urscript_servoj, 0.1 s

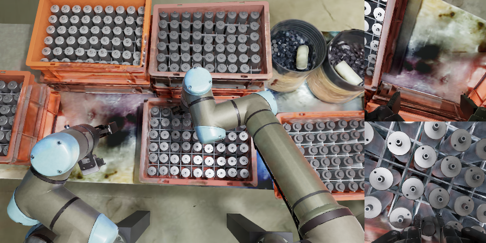R joints 107 -70 101 -123 -86 -4, 516 13 101, 0 8 -100, -37 93 8, 23. L joints 58 -117 125 -111 -75 -48, 404 296 264, 33 12 -94, -33 94 0, 88. Camera 268 11 1013, 22 3 -97, 2 -100 -2
servoj([1.8688, -1.2287, 1.7624, -2.1438, -1.5062, -0.0639]) # right
rq_move(188) # right
servoj([1.0207, -2.0504, 2.1794, -1.9415, -1.3067, -0.8440]) # left
rq_move(0) # left

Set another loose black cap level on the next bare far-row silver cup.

servoj([1.8677, -1.2641, 1.7323, -2.0802, -1.5061, -0.0650]) # right
rq_move(161) # right
rq_move(1) # left
